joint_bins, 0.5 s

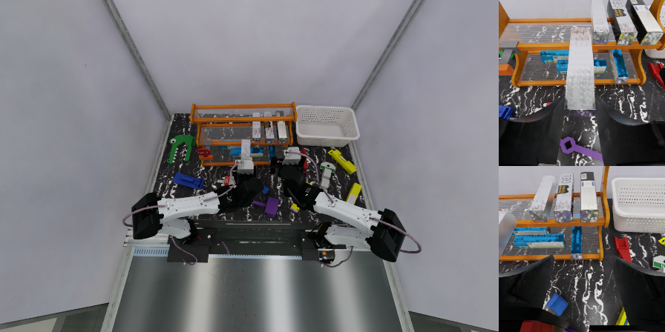R joints 53 65 40 9 50 12, 297 -114 235, 98 5 -18, 5 -100 1, 84. L joints -70 77 51 -3 -67 -28, 256 54 227, 98 2 -18, 2 -100 0, 41. Camera -152 17 975, 49 2 -87, 3 -100 -1

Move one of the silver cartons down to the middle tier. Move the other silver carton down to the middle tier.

128 128 128 128 128 128 255 128 128 129 127 128 127 0
